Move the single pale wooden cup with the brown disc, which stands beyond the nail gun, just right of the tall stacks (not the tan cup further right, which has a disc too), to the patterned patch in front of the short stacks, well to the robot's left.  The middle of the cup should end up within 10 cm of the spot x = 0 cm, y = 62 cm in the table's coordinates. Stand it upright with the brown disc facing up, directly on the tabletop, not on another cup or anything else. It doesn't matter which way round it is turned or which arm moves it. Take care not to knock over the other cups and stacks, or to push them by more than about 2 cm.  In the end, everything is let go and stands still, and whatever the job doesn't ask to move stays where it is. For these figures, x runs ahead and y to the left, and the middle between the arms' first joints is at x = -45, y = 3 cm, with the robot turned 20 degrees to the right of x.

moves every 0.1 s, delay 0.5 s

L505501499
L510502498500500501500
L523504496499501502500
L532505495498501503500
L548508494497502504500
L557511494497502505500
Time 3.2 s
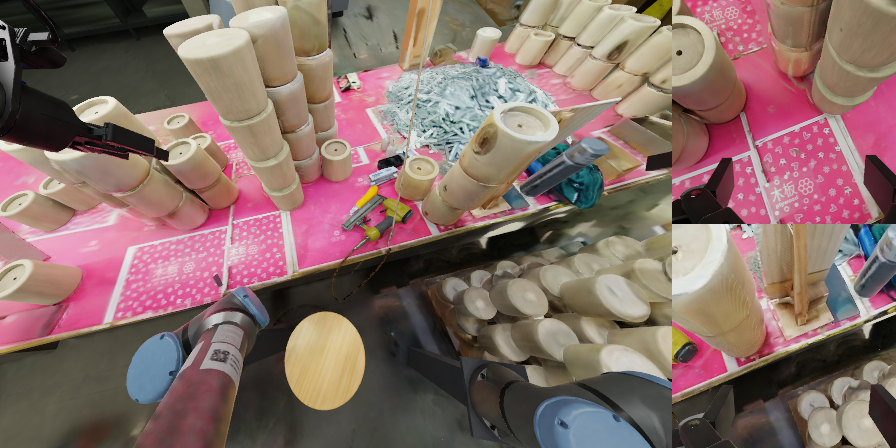C562 R620560295505587549599502486088 L401565320507589546599499488087

L567514497496503507500
L569515499496502507500
L570517504496503508500
L569517508497503508500
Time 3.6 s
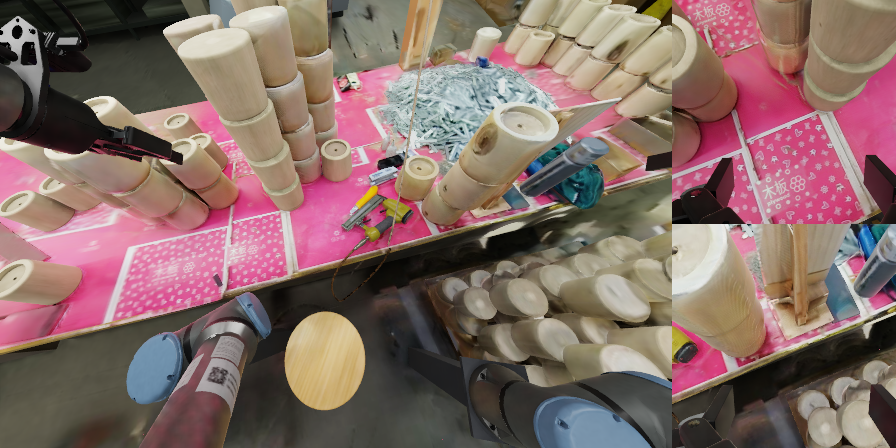C562 R620560295505587549599502486088 L411567318504590544599502487087

L568519515496503509500
L567519519496502510500
L564522525496503510500
L561523529497503511500
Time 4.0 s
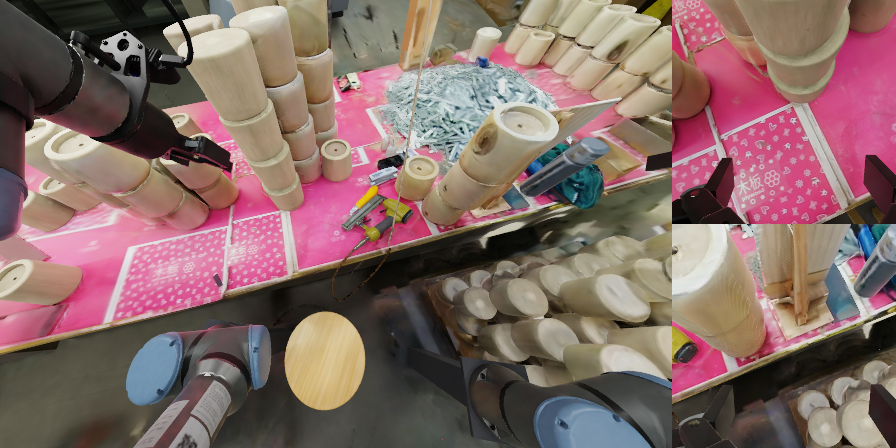C562 R620560295505587549599502486088 L436572318497592539598510483087

L556526535497503511500
L554527539497502511500
L547529545497503511500
L543530550497503511500
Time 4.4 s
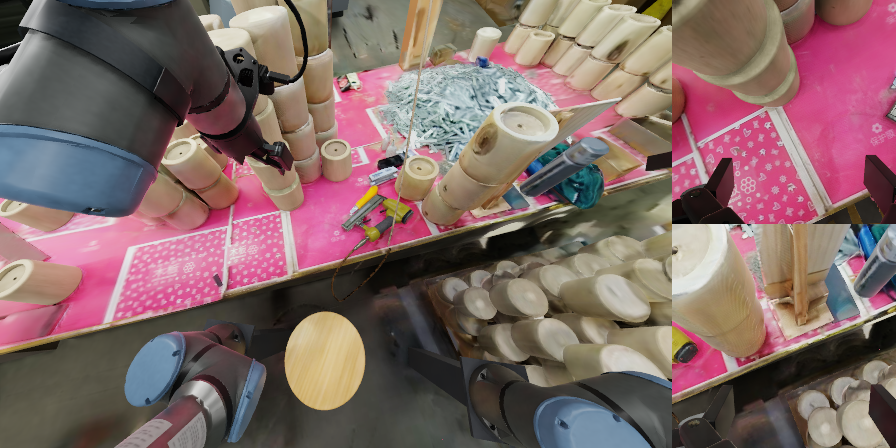C562 R620560295505587549599502486088 L460579324487593535595521479087

L534530555498503512500
L529531558498502512500
L520530562499502511500
L515530564499503510500
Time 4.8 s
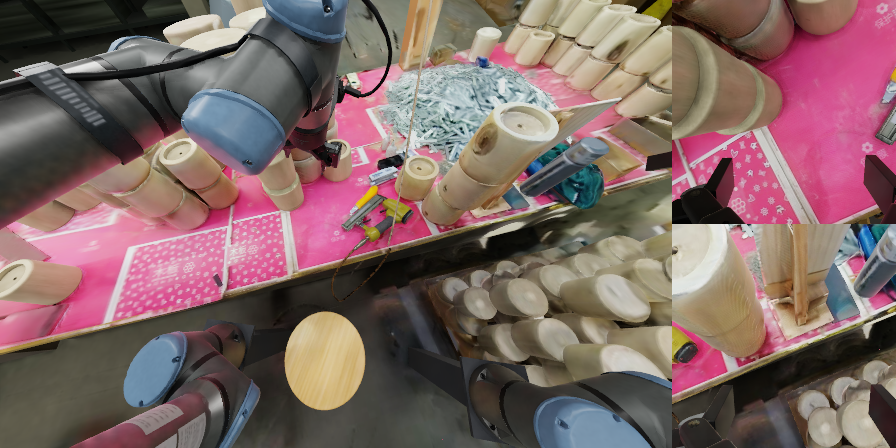C562 R620560295505587549599502486088 L479589338476592532591533474087

L509529566500503510500
L506528567501503510500
L502527565502503509500
L500526562503504507500
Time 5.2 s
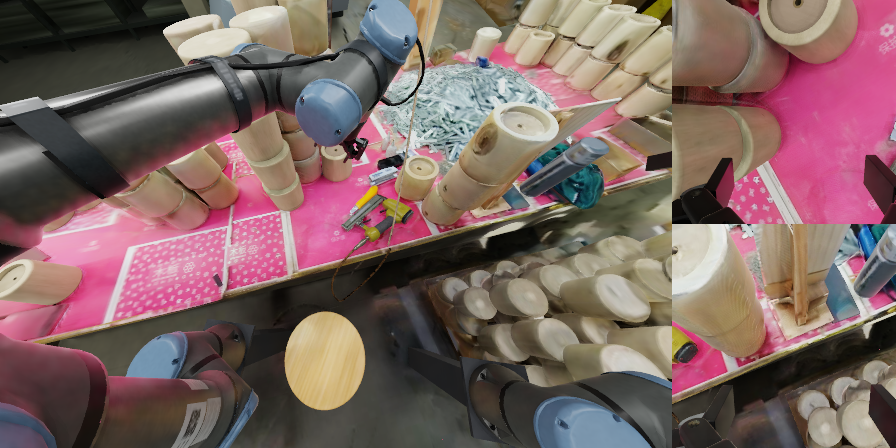C562 R620560295505587549599502486088 L490600359463588530584545471087

L500523555503504505500
L501520549503505504500
L501516540503505503500
L501514534504504503500
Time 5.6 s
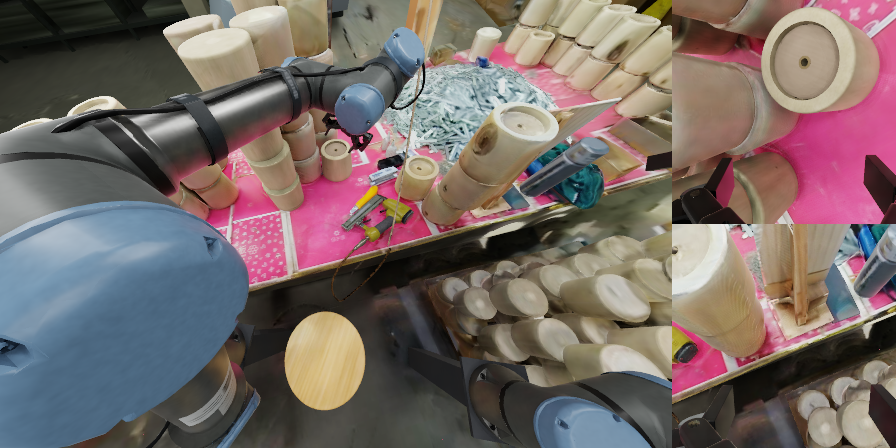C562 R620560295505587549599502486088 L493611382454583533577555468087

L501510525503503501500
L501508519503503501500
L500505510
L500503505
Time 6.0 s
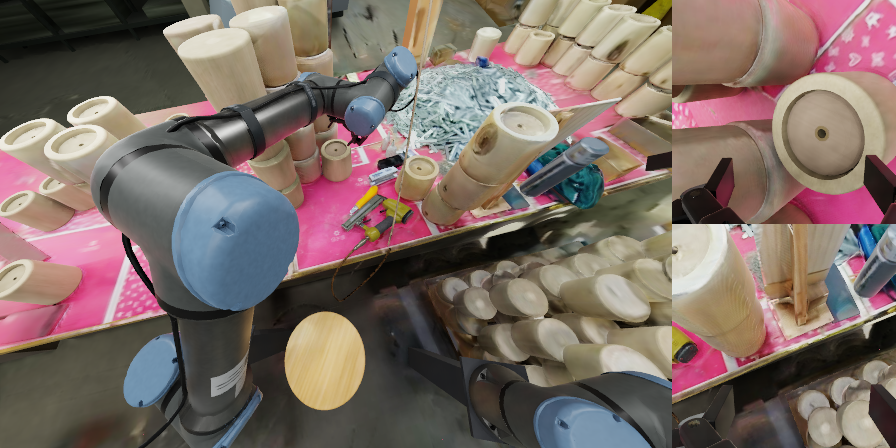C562 R620560295505587549599502486088 L493618401452579539571561465087

L499502501
hold
hold
hold
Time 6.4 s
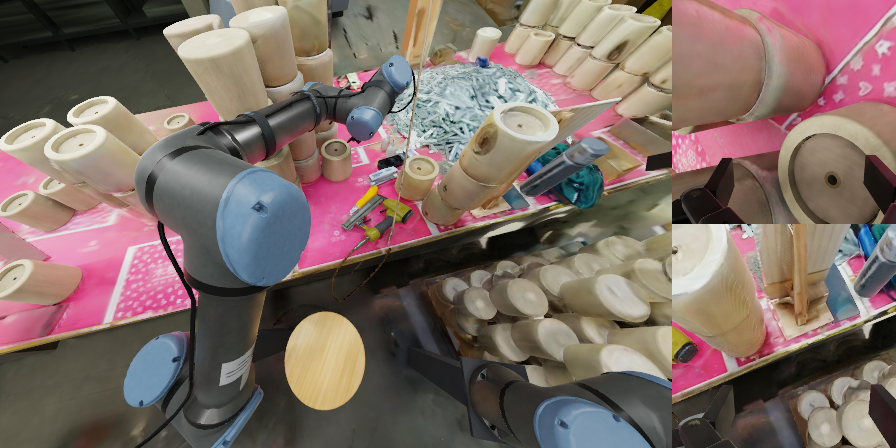C562 R620560295505587549599502486088 L494621408452576544569563465087

L503501504500500499500
L506500507500501497500
L512506513500502495500
L515512517500503494500
L513522517499501495500
L507526513498499497500
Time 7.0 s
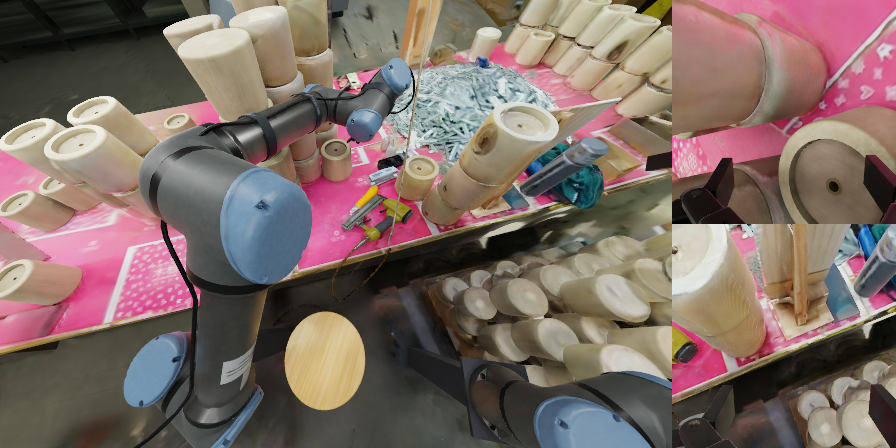C562 R620560295505587549599502486088 L493621408452576543569563465087

L501530509496495500500
L498530508495493501500
L496528507494492502500
L494525506494492502500
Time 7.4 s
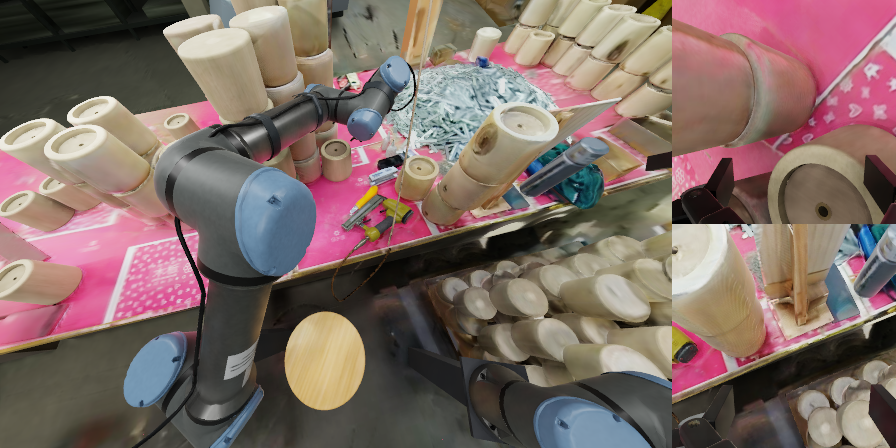C562 R620560295505587549599502486088 L498625414458579544572559463087

L495521504495492502500
L495518504495493502500
L497513503496494501500
L497510503497496501500
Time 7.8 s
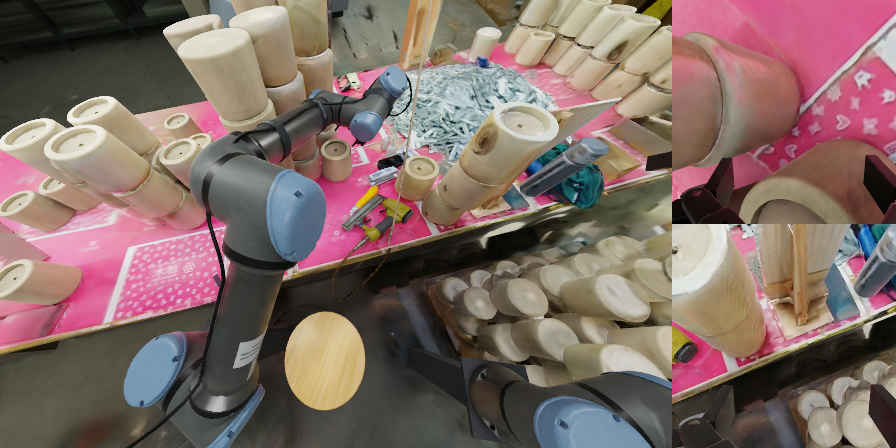C562 R620560295505587549599502486088 L498636417455581536575557465087

L499506501
L499503500
hold
hold
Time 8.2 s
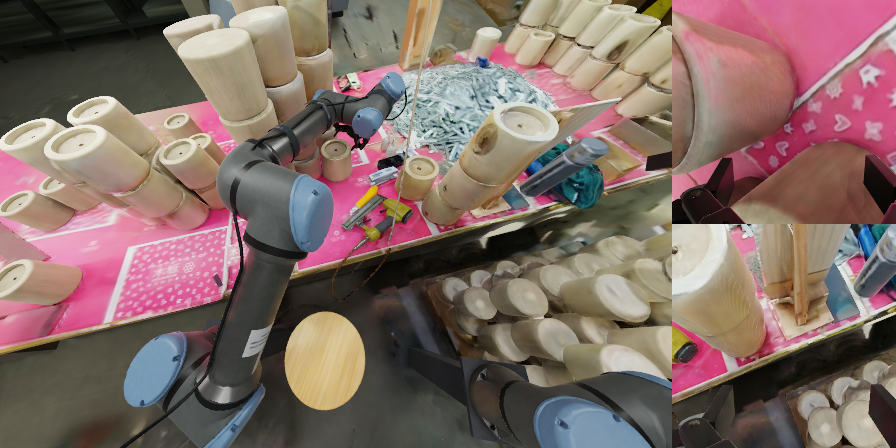C562 R620560295505587549599502486088 L496643418450582527576557468087

hold
hold
L499499498
L498498495
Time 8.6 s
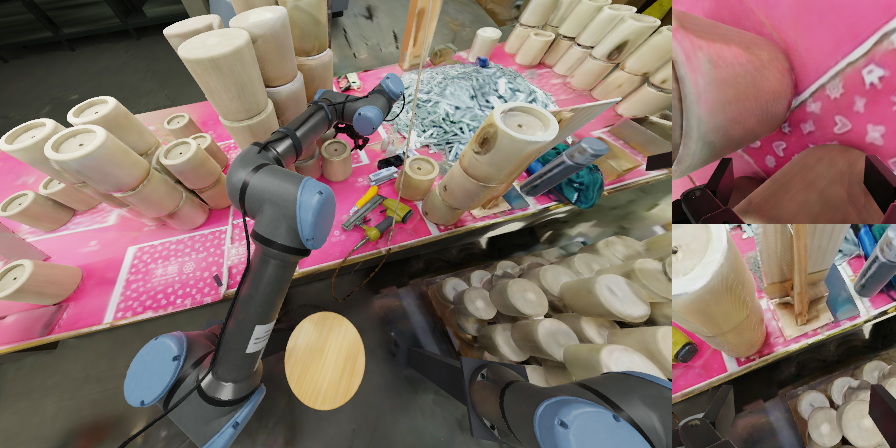C562 R620560295505587549599502486088 L496644419449582525576557469087

L497497491
L497497489
L498498487
L499498486499500499500
L498498480499500498500
L497499476498500497500
L494499466498499497500
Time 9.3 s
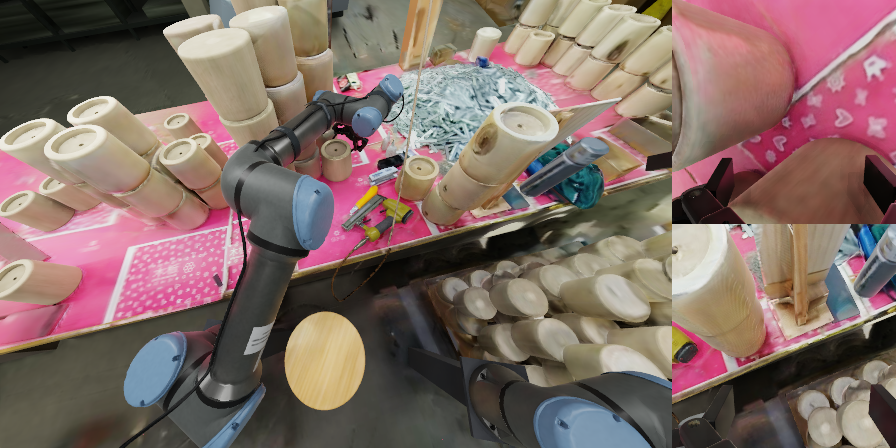C562 R620560295505587549599502486088 L494644417449582525576557469087

L494499460498499497500
L493499452497499497500
L493499452497499497500
L492498451496499497500
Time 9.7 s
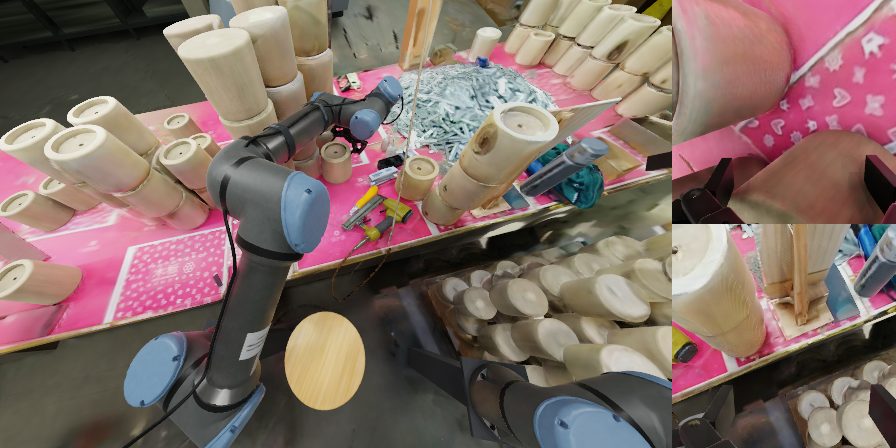C562 R620560295505587549599502486088 L493644411450583524577555469087

L492499451496498497500
L492499451493497499500
L492500451492496501500
L493500451494501503500
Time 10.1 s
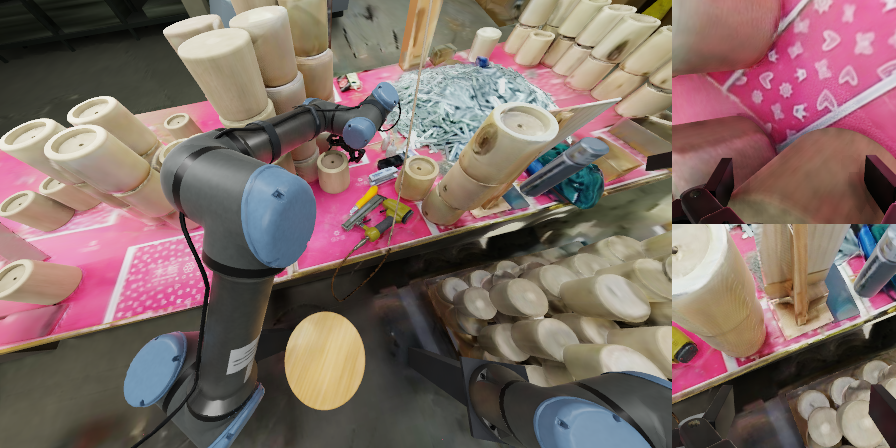C562 R620560295505587549599502486088 L490643397453586521580552468087

L493501450497505503500
L492500451501512500500
L490499453503515497500
L487498453502518497500
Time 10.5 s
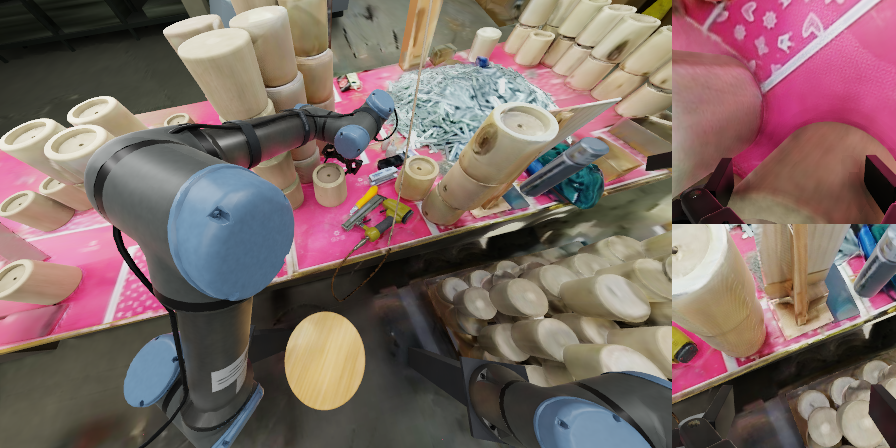C562 R620560295505587549599502486088 L487643377454588512582547467087

L486499454500517498500
L481500456498517501500
L478500457497517501500
L472499461496516502500
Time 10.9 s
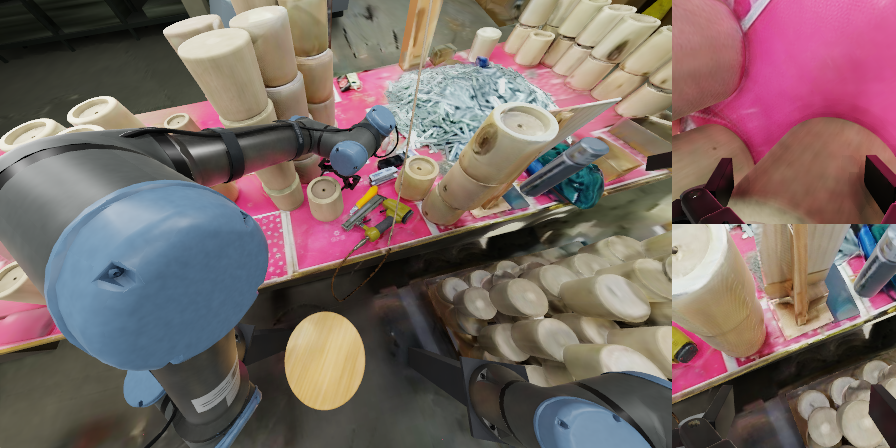C562 R620560295505587549599502486088 L483643360455588517577548458087

L469499463495515501500
L462499468495514500500
L459499471495514498500
L452498476495513496500
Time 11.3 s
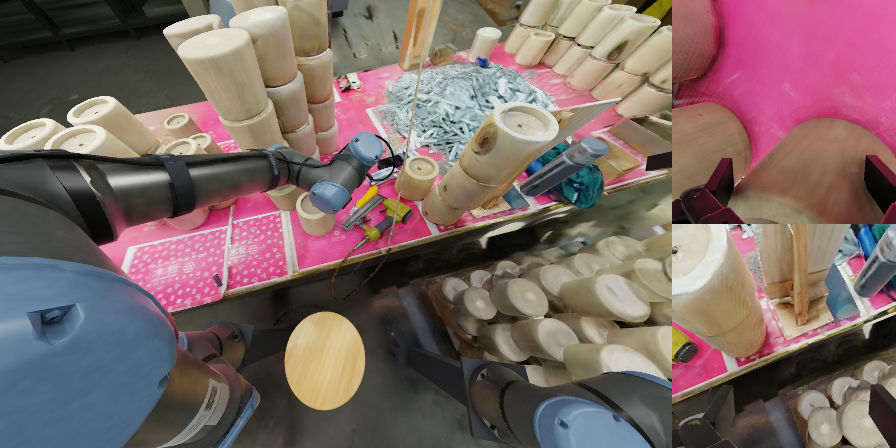C562 R620560295505587549599502486088 L477643344460588525567547442087

L450497478494512495500
L444497482494511494500
L442497484494510493500
L438499487494509493500
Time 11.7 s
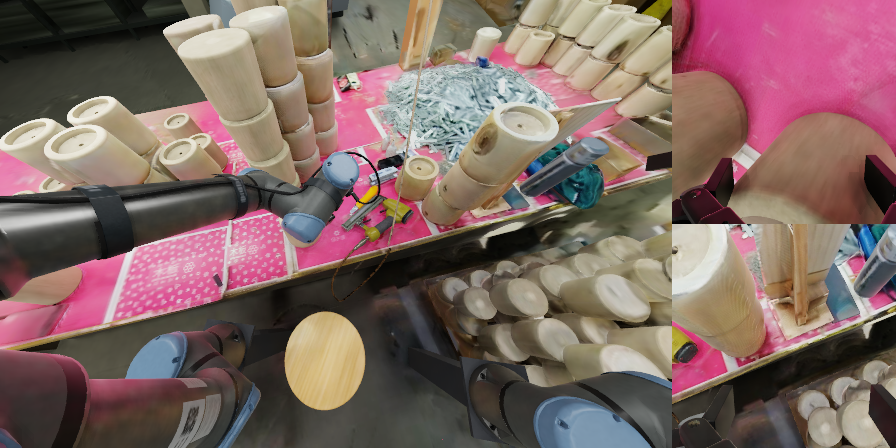C562 R620560295505587549599502486088 L464643331465590527554543428087

L438499488493509493500
L437500489494508494500
L437499489494507494500
L436500489495505495500
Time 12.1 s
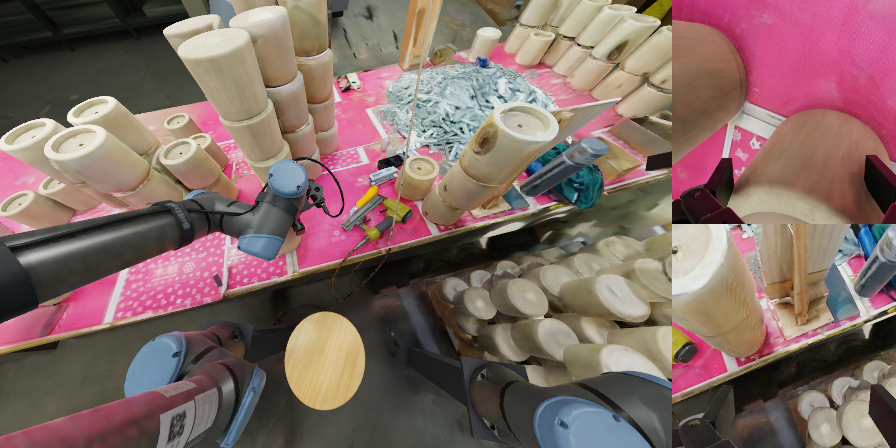C562 R620560295505587549599502486088 L447642325474593525547535419087

L436499490495505495500
L437500488496505496500
L437499487497504497500
L438500484497503497500
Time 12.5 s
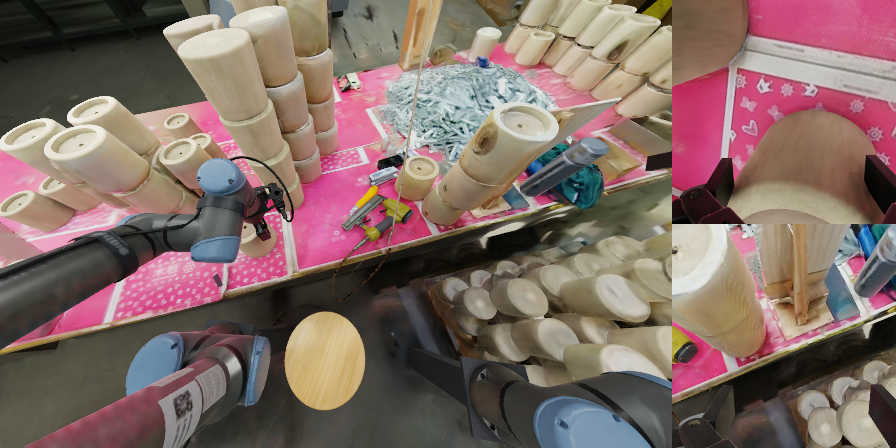C562 R620560295505587549599502486088 L421641320485597519540524411087

L437500483497503497500
L438500480497503497500
L438499480498503498500
L439499480
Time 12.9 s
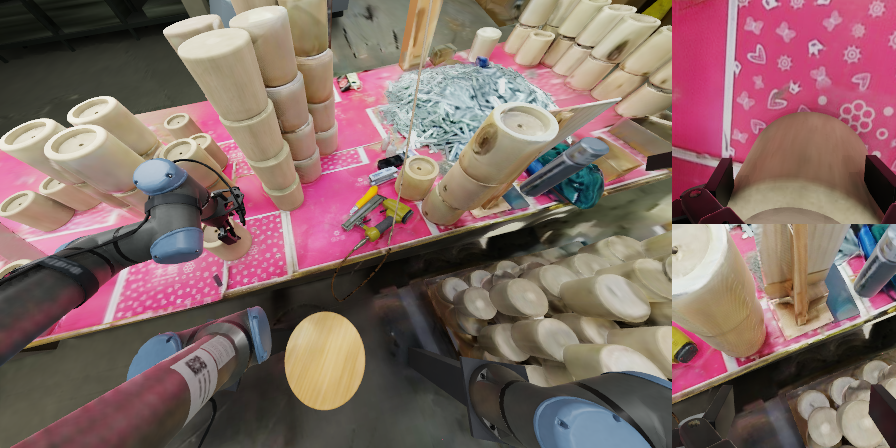C562 R620560295505587549599502486088 L398641316491599515535517408087

L439499480499502499500
L443499481
L447499482
L457500486
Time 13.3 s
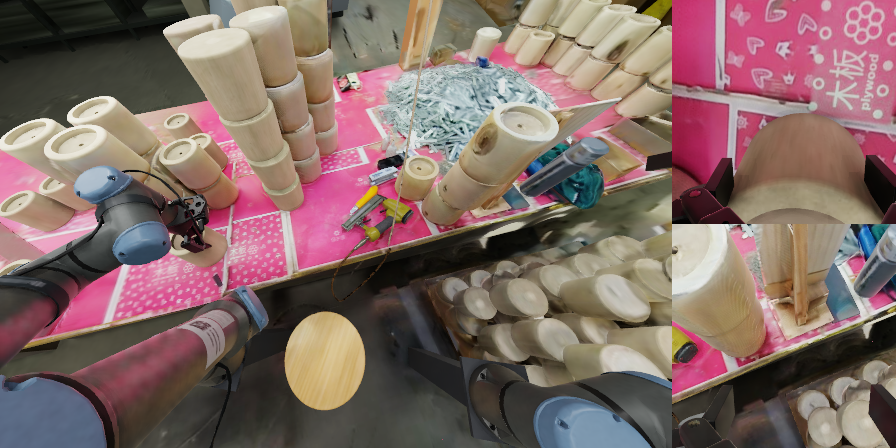C562 R620560295505587549599502486088 L375641309495599511533512406087

L463500489
L474499493
L481499495
L491499498
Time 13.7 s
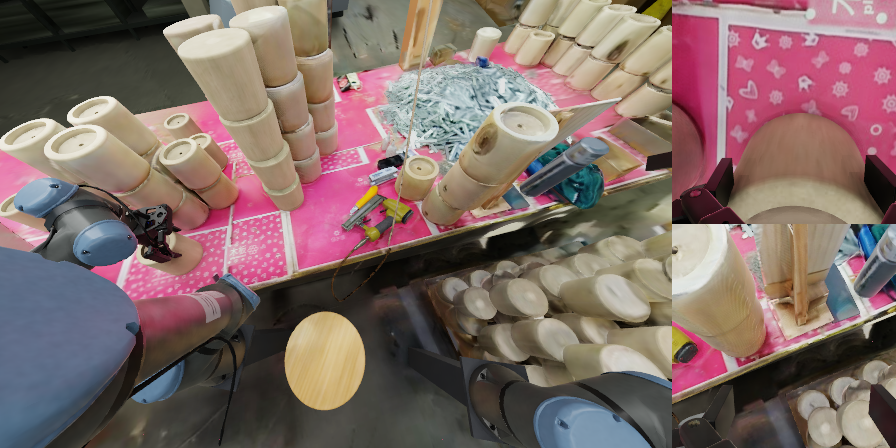C562 R620560295505587549599502486088 L355641302496599510531511406087

L495499500
hold
hold
L503496501
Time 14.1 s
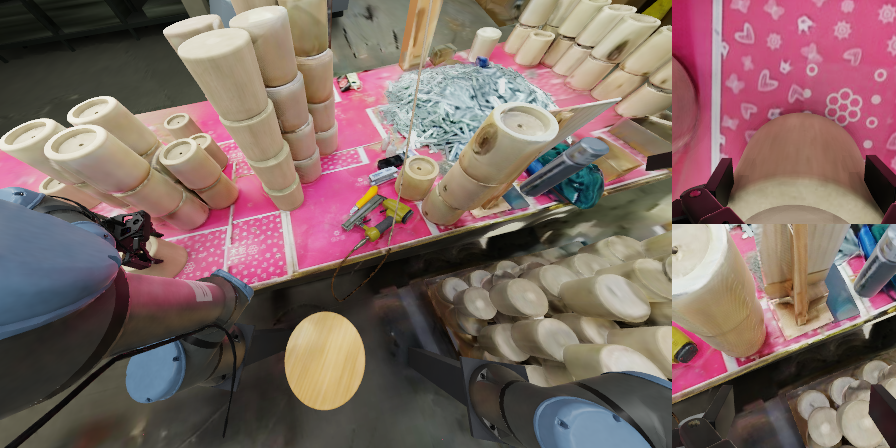C562 R620560295505587549599502486088 L344641298496599510531511406087

L506493502
L510479504
L511468505
L509453504
L507447502
L503446501
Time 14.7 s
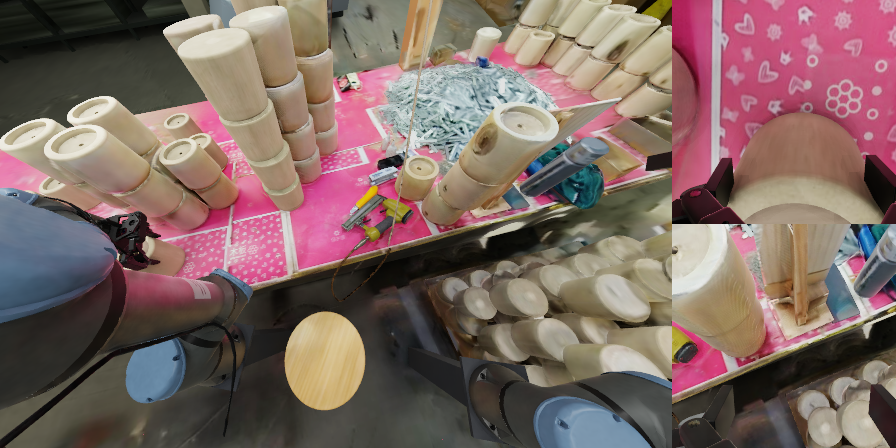C562 R620560295505587549599502486088 L344640298496599510531511406087

L502451501
L501464501
L501472501
L501486500
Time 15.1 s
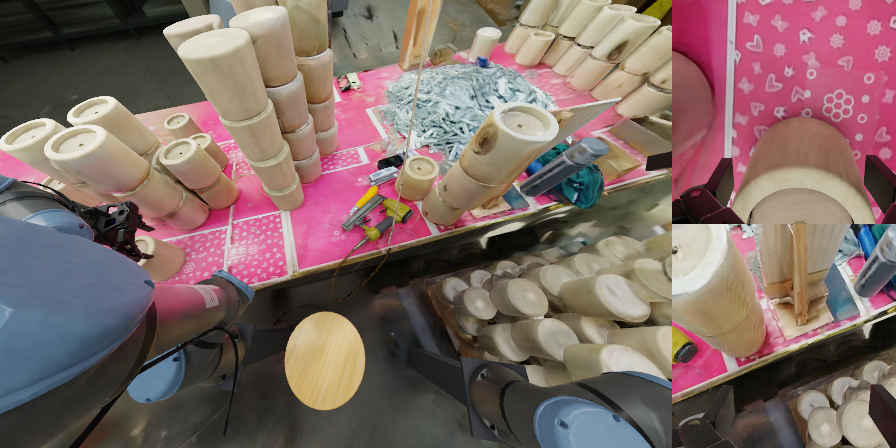C562 R620560295505587549599502486088 L347626299496599510531511406087

L500493500
hold
hold
hold
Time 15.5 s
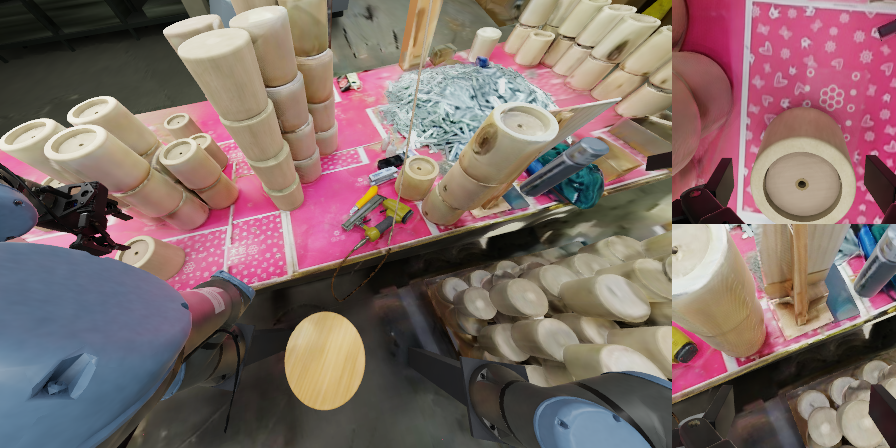C562 R620560295505587549599502486088 L348611299496599510531511406087

hold
hold
hold
hold
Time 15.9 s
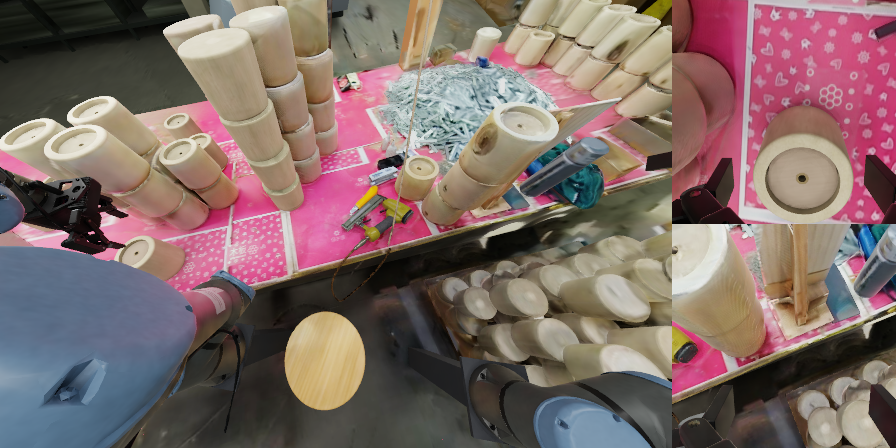C562 R620560295505587549599502486088 L348610299496599510531511406087

hold
hold
hold
hold
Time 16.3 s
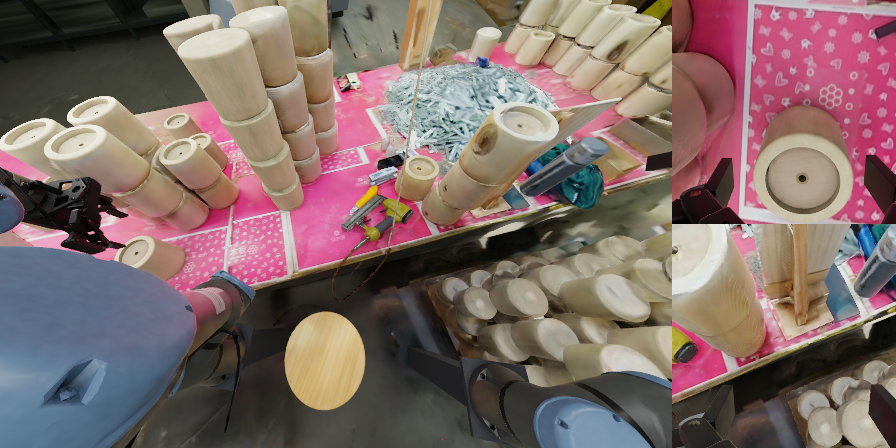C562 R620560295505587549599502486088 L348610299496599510531511406087

hold
hold
hold
hold
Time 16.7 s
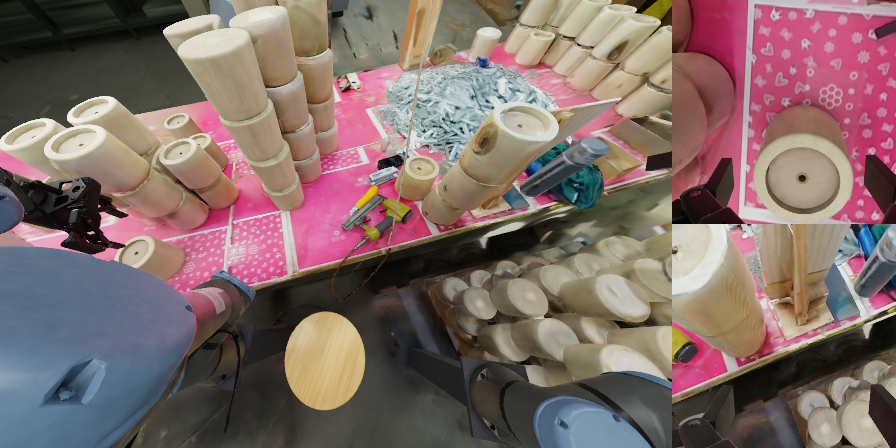C562 R620560295505587549599502486088 L348610299496599510531511406087

done
